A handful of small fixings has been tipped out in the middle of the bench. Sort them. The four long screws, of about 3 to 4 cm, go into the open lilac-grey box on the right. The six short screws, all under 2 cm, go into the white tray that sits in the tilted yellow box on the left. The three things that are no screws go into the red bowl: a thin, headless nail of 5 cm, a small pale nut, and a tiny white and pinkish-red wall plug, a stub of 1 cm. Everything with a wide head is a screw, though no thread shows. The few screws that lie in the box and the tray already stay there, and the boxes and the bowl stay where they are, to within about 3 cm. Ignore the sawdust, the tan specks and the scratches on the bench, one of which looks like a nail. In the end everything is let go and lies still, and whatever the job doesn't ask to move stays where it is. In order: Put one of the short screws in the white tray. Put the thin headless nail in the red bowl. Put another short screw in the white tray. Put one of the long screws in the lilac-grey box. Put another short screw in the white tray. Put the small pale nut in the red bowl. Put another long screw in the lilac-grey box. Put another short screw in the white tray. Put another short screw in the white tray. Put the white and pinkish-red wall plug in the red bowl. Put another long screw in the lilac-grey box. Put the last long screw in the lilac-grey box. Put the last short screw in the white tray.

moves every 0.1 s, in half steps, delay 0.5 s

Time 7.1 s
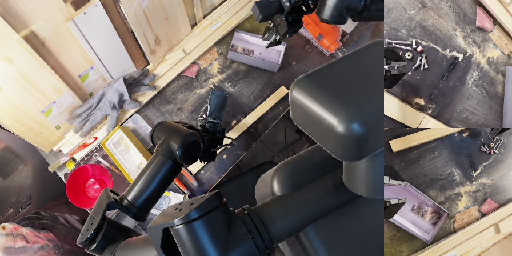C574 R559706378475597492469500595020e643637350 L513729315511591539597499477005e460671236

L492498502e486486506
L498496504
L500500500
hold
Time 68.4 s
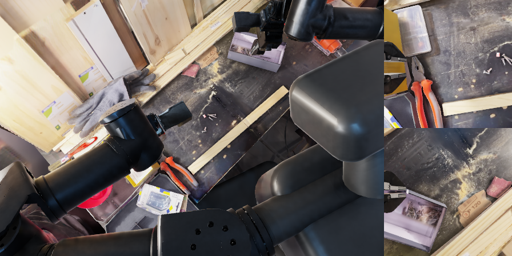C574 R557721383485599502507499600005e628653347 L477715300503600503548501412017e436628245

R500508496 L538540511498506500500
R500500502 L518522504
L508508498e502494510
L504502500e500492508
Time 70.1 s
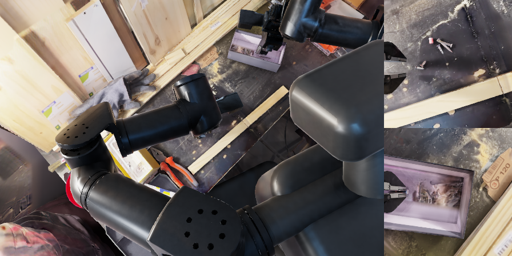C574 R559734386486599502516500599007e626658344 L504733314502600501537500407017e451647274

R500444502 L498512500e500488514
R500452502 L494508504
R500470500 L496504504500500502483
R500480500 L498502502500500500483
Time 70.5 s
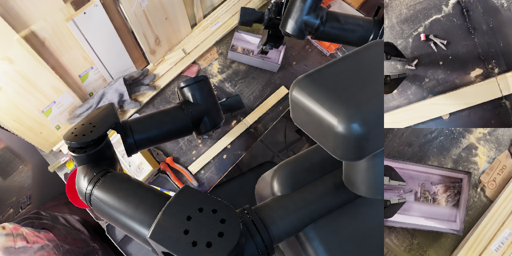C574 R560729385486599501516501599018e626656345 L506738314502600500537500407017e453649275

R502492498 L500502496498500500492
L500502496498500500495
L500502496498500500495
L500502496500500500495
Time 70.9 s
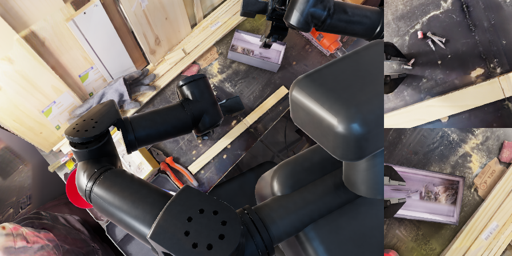C574 R559720386486599502516500599018e627653347 L506740315502600501537500407008e453648276

L500502496
L500502494e498494504
L500502494e498492506
L498502496
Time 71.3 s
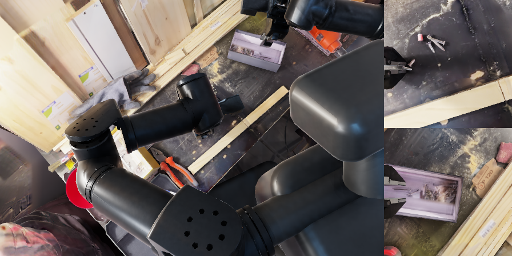C574 R559719386486599502516500599018e627652348 L506740315502600501537501407005e453648276

L498502498
L498502498
L498502498
L494484496500500498495
L490466496500500496495
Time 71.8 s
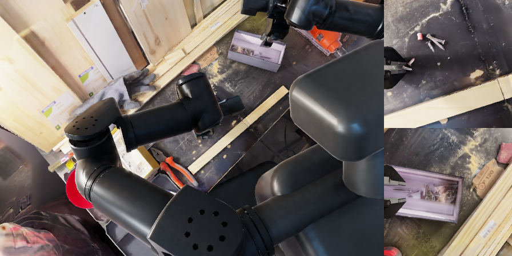C574 R559719386486599502516500599018e627652348 L506740314502600501536501407005e453647277

L476446496506500486495
L462434497512498476495
L448446495512498476495
L450462495512498478495e445436413
L462478493508498484495
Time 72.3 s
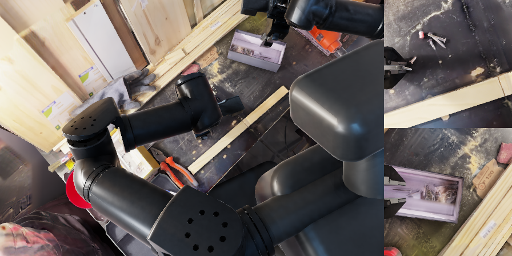C574 R559719386486599502516501599018e627652348 L505737313503600500536499407005e450644273

L474486494506498492495
L490494500
L496498500
hold
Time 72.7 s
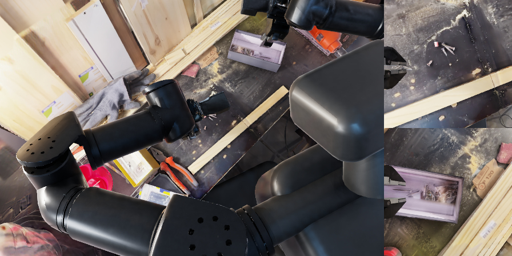C574 R559719386486599502516501599018e627652348 L498727312522597508536499407005e440634262

L498498502
L498498504
L498498504
hold
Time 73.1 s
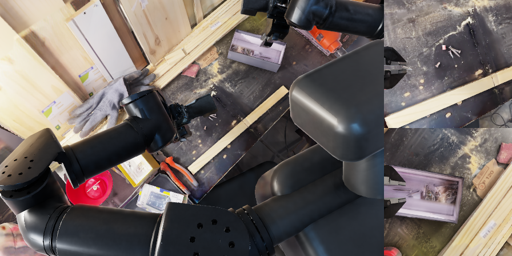C574 R559719386486599502516501599018e627652348 L495725311526596510536500407005e436630255

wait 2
L484486490
L468474483500498498495
L444460471
L425452461502496498495
L409454452502494496495
L401458446502494496495
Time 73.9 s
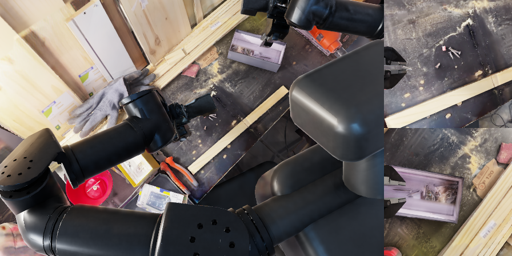C574 R559719386486599502516501599018e627652348 L494724311526596510536500407005e435628251

L395470444502492496495
L395480444502492496495
L397510444502492498495
L403534448502492498495
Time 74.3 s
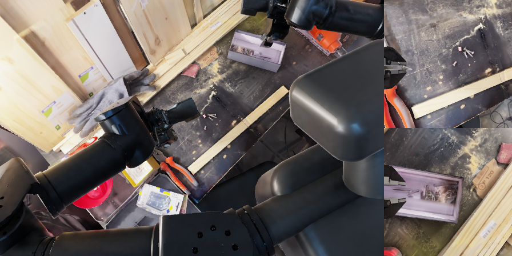C574 R559719386486599502516501599018e627652348 L480715303528595511538499407005e433622234

L441560461
L476574480
L500560492
L504540494
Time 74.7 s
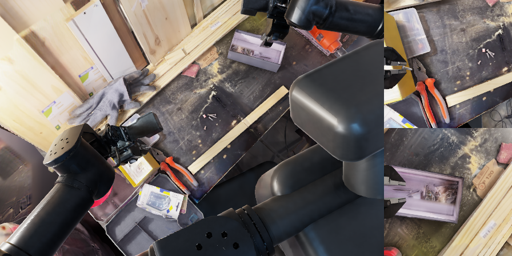C574 R559719386486599502516501599018e627652348 L459712292531594515541501409005e436618213

L504520498
L504508498
hold
hold
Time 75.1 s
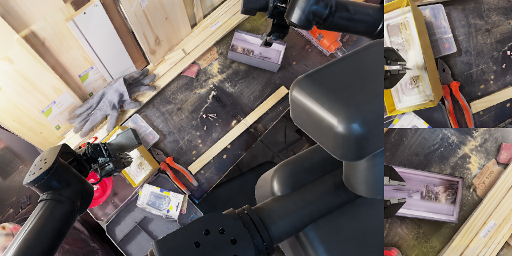C574 R559719386486599502516501599018e627652348 L452724288531594515544500410005e437618211

hold
L500500500500500500514
L500500500500500500511
L500476500500500500508
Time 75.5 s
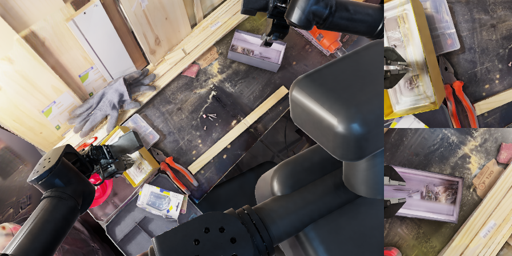C574 R559719386486599502516501599018e627652348 L452726287531594515543500410005e436619213

L498450500
L514426514500492504500
L534414525500484508500
L579440547498472510500
L599476560494462512500
L575490539494482508500
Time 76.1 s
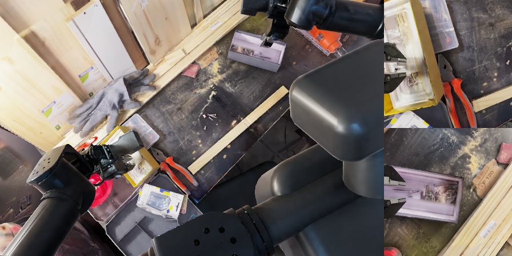C574 R559719386486599502516501599018e627652348 L452722287532594514543498410015e437619212

L555498537496486508500
L546506527494482508500
L577510541492476510500
L597526552488462512500e517564656
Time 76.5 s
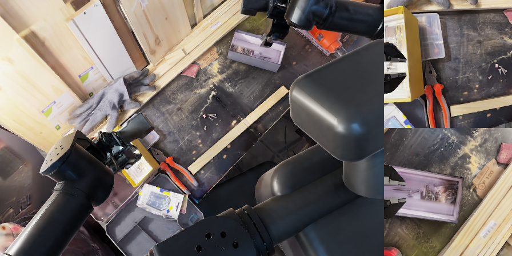C574 R559719386486599502516501599018e627652348 L465712294522596517564499423015e436617216

L619536566484456512500e539586673
L633552568482452510500e561596669
L641564568478448508500e579596659
L623572554480456506500e582586627
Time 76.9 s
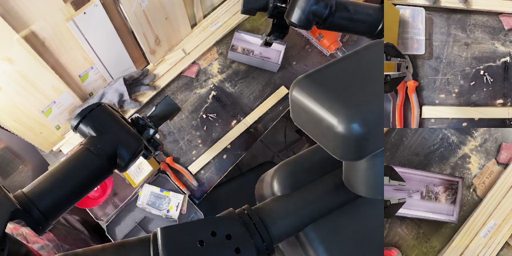C574 R559719386486599502516501599018e627652348 L476713300514598515574500432015e433621238

L593574536484470504500e571570583
L548556517490482502500
L526538510496490500500
L510520504
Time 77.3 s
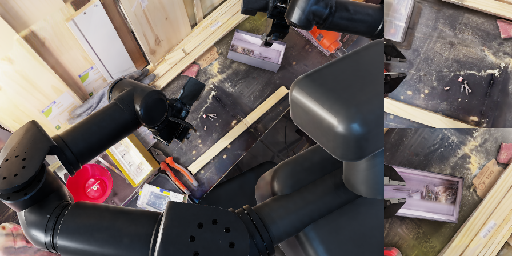C574 R559719386486599502516501599018e627652348 L497720312504600509591500458015e440632262

L504506500
hold
hold
hold
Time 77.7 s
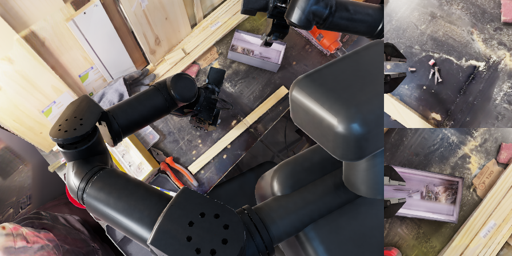C574 R559719386486599502516501599018e627652348 L510732317501600502596499473015e450643276

L500512506
L500522512
L502526508
L502524504
L502522500
L502518500
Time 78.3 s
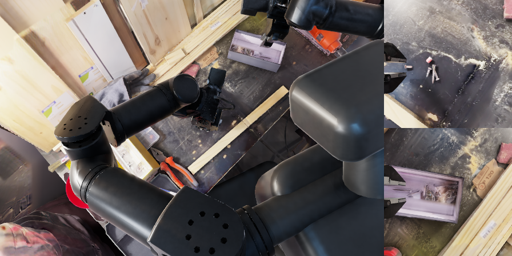C574 R559719386486599502516501599018e627652348 L510733318501600502596500473015e452645277

L500512498
L500510498
L500506500500500500485
L502502500498500500485
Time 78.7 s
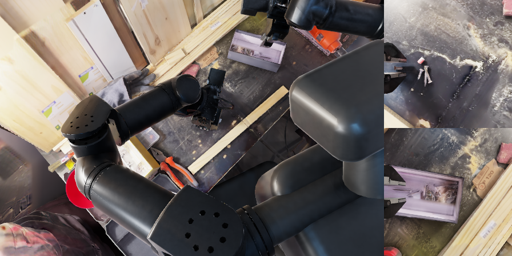C574 R559719386486599502516501599018e627652348 L510738320501600502596500473015e454646278

L502500498498500500492
L500500498500502500495
L498500498500502500495
L498500498500500500495
